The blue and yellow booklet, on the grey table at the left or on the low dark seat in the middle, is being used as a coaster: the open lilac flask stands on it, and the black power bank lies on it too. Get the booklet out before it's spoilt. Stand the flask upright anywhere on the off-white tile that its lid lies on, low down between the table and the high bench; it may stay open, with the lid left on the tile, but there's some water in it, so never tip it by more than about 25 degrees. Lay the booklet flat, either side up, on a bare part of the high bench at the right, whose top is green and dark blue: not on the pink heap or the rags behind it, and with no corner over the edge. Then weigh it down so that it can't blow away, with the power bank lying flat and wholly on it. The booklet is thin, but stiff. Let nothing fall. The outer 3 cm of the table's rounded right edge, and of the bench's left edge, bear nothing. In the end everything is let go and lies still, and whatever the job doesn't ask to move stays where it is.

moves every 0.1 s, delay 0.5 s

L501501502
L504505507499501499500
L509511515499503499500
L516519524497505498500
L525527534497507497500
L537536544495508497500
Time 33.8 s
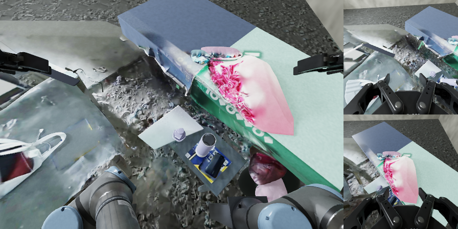C562 R592584329498587550600500503087 L411582326496587550600503502087

L550546552495510497500
L567555557494511497500
L584565558493512497500
L603573556493513498500
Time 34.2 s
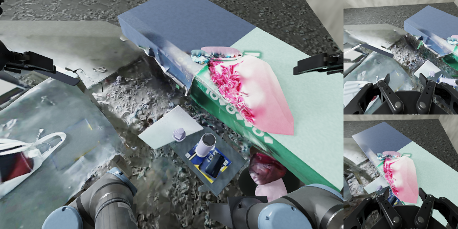C562 R592584329498587550600500503087 L413584329498587549600502500087

L585559541495511499500
L599564534495511500500
L613571525495512500500
L593557517496509500500
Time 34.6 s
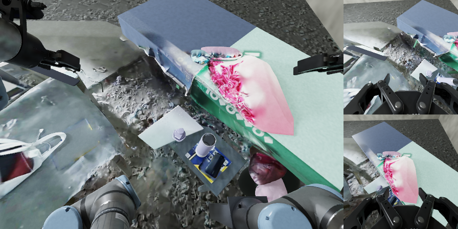C562 R592584329498587550600500503087 L424594340504589545600499492087

L610566509496510501500
L623573497496511501500
L601560494497509501500
L614568481497510501500
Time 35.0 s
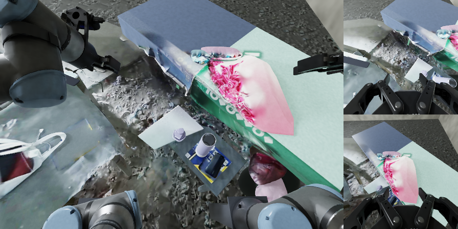C562 R592584329498587550600500503087 L447610351510591540598498482087

L622574467498511502500
L598559470498509501500
L605565457499509502500
L606567445499510502500
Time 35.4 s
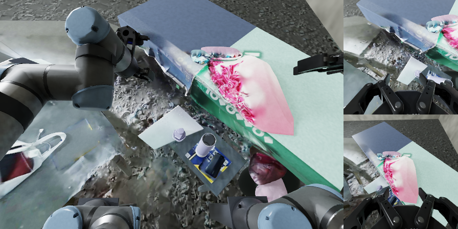C562 R592584329498587550600500503087 L473626354512593535596497474087

L583554453499508502500
L584557443500508501500
L580556437500508501500
L577556432500508501500
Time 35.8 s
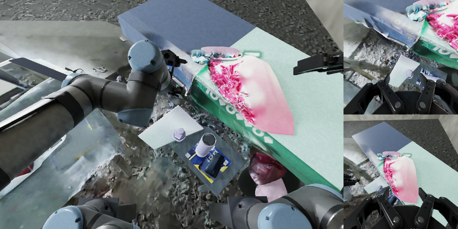C562 R592584329498587550600500503087 L500642347514594532594498466087

L570553432500507501500
L557545439500506501500
L541534453501505501500
L526522468501503501500
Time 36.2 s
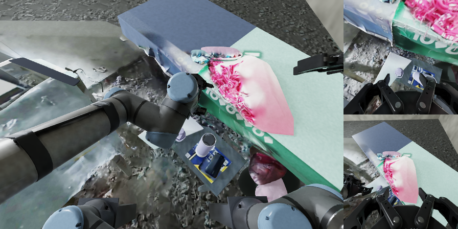C562 R592584329498587550600500503087 L522656335515594531591499459087

L515513481
L507507490
L504503495
L502502498
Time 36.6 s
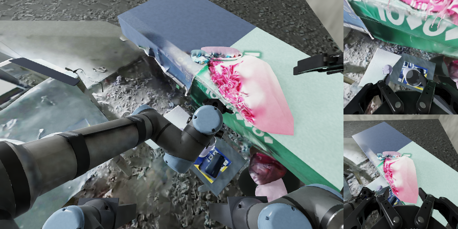C562 R592584329498587550600500503087 L538669319516594530589499453087

hold
hold
hold
hold
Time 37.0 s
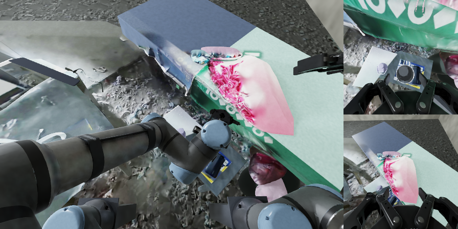C562 R592584329498587550600500503087 L543673313516594530588500452087

hold
L501514502
L502543503
L502558502
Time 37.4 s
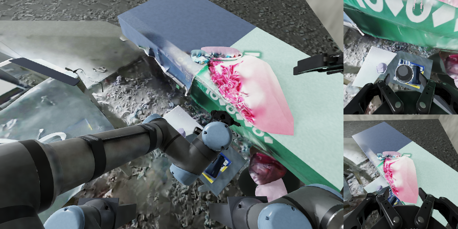C562 R592584329498587550600500503087 L543673312516594530588501452087

L501552501
L500537500
L499522499
L499511499
L499505499
L499503499
hold
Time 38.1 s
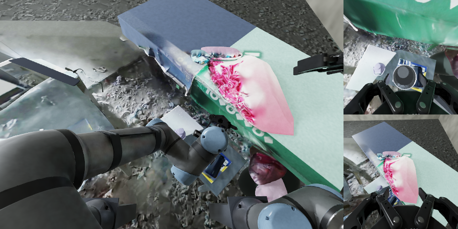C562 R592584329498587550600500503087 L544684313516594530588500452087

hold
hold
hold
hold
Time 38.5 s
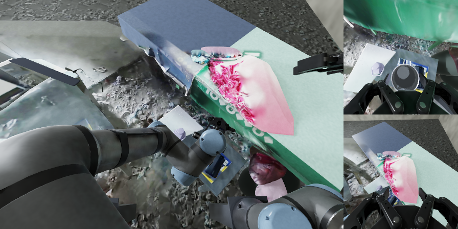C562 R592584329498587550600500503087 L544688313516594530588501452087

L500499501500500500460
L500499501500500500460
L500499500500500500460
hold
L501498500500500499460
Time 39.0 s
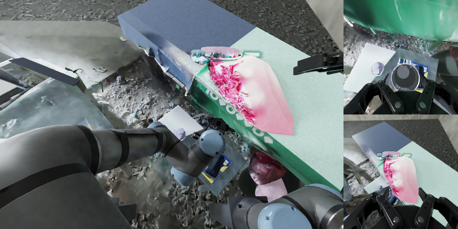C562 R592584329498587550600500503087 L544688312516594530588501452087

L501498501500500499460
L501498501500500499460
L501499501500500500460
hold
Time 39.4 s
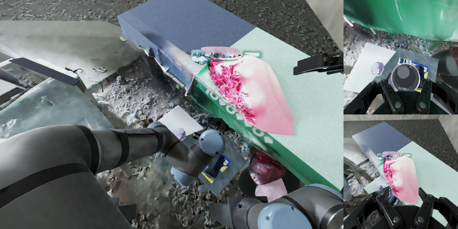C562 R592584329498587550600500503087 L543688312516594530588501452072

hold
hold
L499488500
L499476499
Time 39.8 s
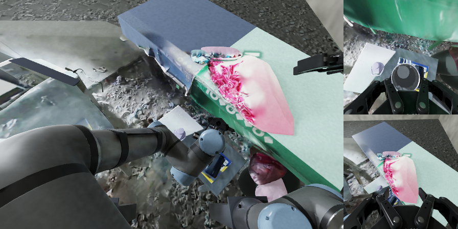C562 R592584329498587550600500503087 L544688312516594530588500452066

L483460498
L467447498
L449441497
L437439496
L430439495
L445454495
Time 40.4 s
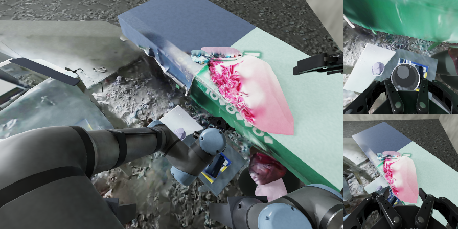C562 R592584329498587550600500503087 L543685313516594530588500452066

L443455495
L441454495
L435449495
L429444495
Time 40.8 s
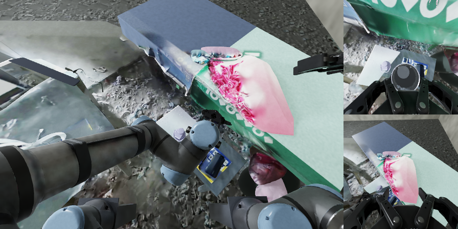C562 R592584329498587550600500503087 L533671313516594530588500452066

L445457495
L443456495
L460469495
L472479496
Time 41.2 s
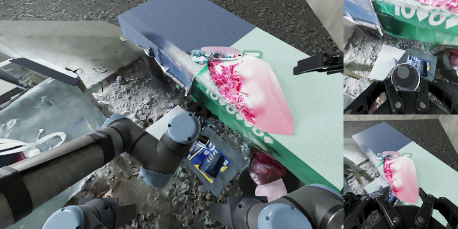C562 R592584329498587550600500503087 L519659313516594530588500452066

L484489497
L492495498
L496499499
L498501499
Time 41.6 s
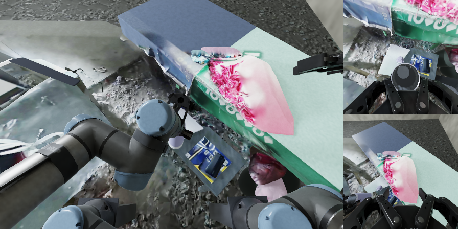C562 R592584329498587550600500503087 L504647312516594530588500452066

hold
L501502500
L501502500
hold
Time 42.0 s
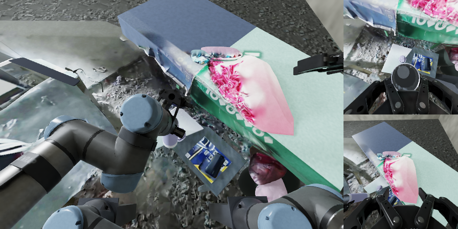C562 R592584329498587550600500503087 L499643312516594530588500452066

hold
hold
hold
hold
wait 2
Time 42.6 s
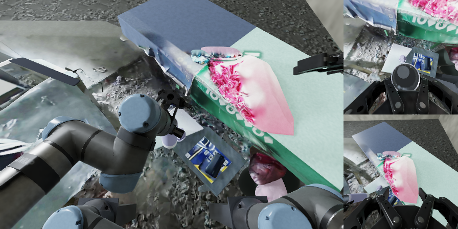C562 R592584329498587550600500503087 L498643312516594530588500452066

L498505505
L492520518
L481541536
L468565551
L454584560
L444595559
L438596551
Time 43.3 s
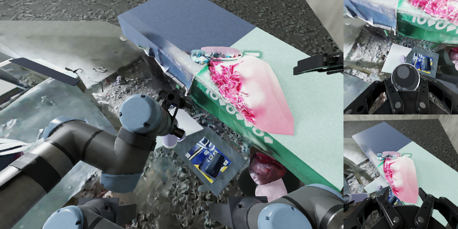C562 R592584329498587550600500503087 L499643312516594530588500452066

L440586539
L451567526
L467545515
L480526508
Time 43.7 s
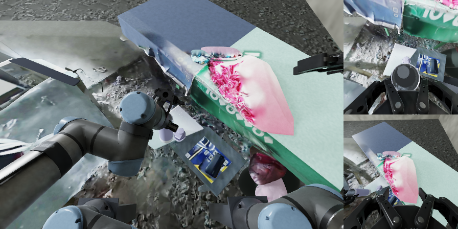C562 R592584329498587550600500503087 L493657323516594530588500452066

L490514504
L495506502
L498503501
hold
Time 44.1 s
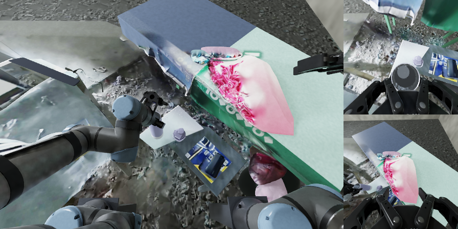C562 R592584329498587550600500503087 L479678334516594530588500452066

hold
L500501500
L500502499
L500502499
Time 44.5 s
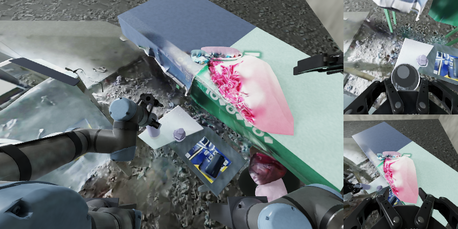C562 R592584329498587550600500503087 L476682336516594530588500452066

L500503499
L500503500
L500503500
L500503500
L500503500
L500502500
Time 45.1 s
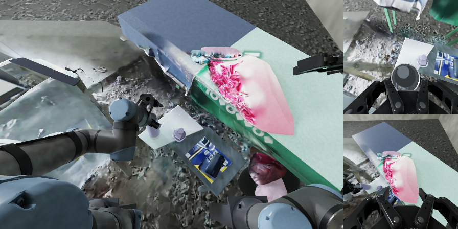C562 R592584329498587550600500503087 L476683336516594530588500452066

L500502500
L500502500
L500502500
L500503500
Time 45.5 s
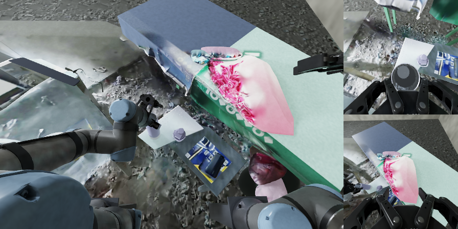C562 R592584329498587550600500503087 L476684336516594530588500452066

L500503500
L500503500
L500503500
L500503500
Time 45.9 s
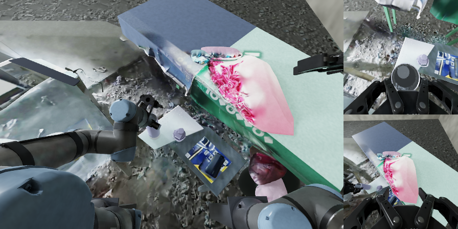C562 R592584329498587550600500503087 L476685336516594530588500452066

L500503500
L500503499
L500500500
L500500500
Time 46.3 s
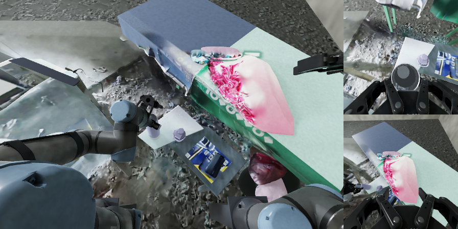C562 R592584329498587550600500503087 L476685336516594530588500452066

L500499499
L500498499
L500497499
L500496499
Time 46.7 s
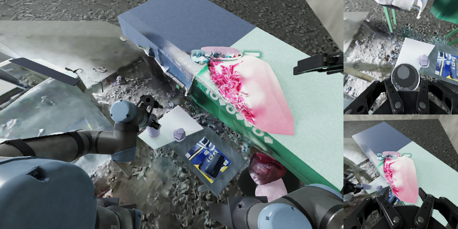C562 R592584329498587550600500503087 L476685336517594531587500452066

L500496500
L500496501
L500497501
L500498501501500500522
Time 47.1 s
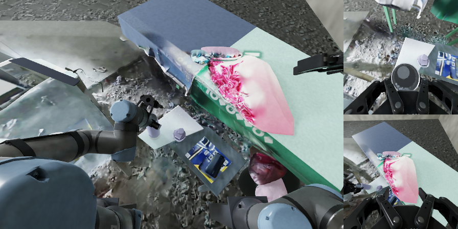C562 R592584329498587550600500503087 L476685336517594530588500452066

L500499501501500500522
L500488501501500500522
L500477500501500500522
L502458500501500500521
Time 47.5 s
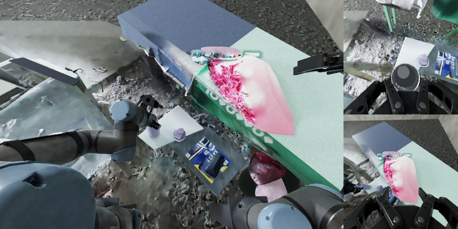C562 R592584329498587550600500503087 L476685336516594530588500452066

L503441499500501500507
L514432500502502499500
L525427500503504498500
L523444499503504498500
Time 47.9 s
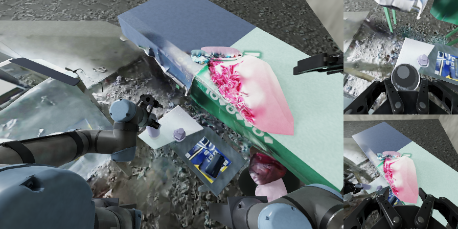C562 R592584329498587550600500503087 L476684336516594530588500452073

L519462499502503498500
L512479498
L506490499
L503496499
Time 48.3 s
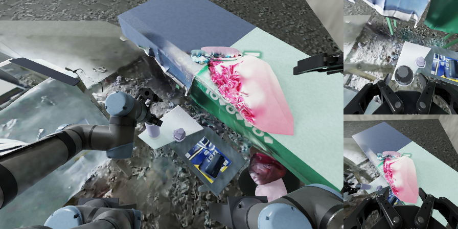C562 R592584329498587550600500503087 L477671337517593531587501451087

L502499499
hold
hold
hold
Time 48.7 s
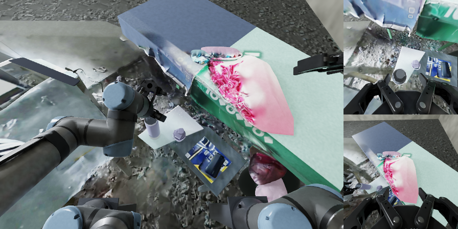C562 R592584329498587550600500503087 L481660337519592533586501449087

hold
hold
L503503501
L513508504
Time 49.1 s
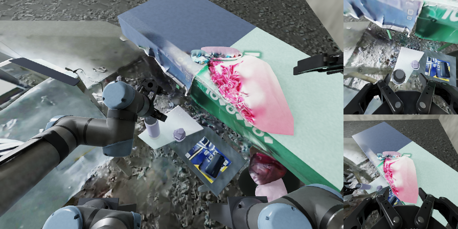C562 R592584329498587550600500503087 L482659336520592533586500449087

L528517507
L548528509501501501500
L570541509502502501500
L591554504503502501500
L609568494504502501500
L589556492503502501500
L598565479504502500500
L605574464505502499500
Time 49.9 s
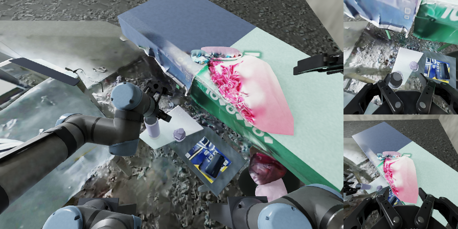C562 R592584329498587550600500503087 L488663337520592533586500448087

L584561467504502499500
L592571452505502497500
L592578437505502496500
L572563447504501497500
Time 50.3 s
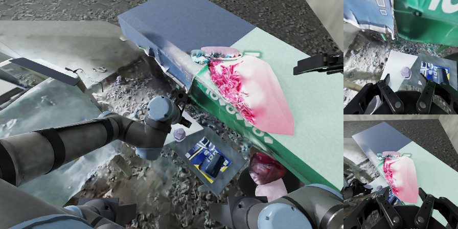C562 R592584329498587550600500503087 L511677337519592535585502447087

L572569434504501496500
L565570428504501495500
L560570422504502494500
L550564426504502495500
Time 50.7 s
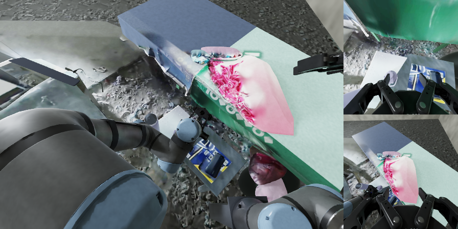C562 R592584329498587550600500503087 L533693328521590537584503445087

L536550440503501496500
L522534459502501497500
L512520476
L506510488
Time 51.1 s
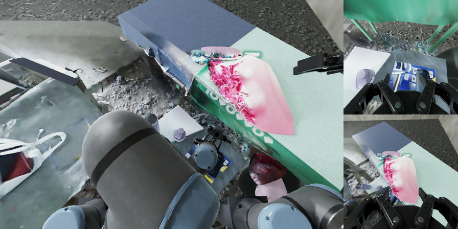C562 R592584329498587550600500503087 L551710312524588540583502445087

L503505495
L501502498
hold
hold
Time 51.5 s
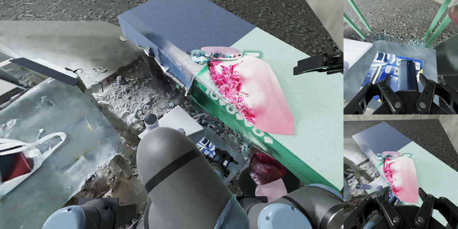C562 R592584329498587550600500503087 L560723297528586542583500444087

hold
hold
L499500501
L499501501
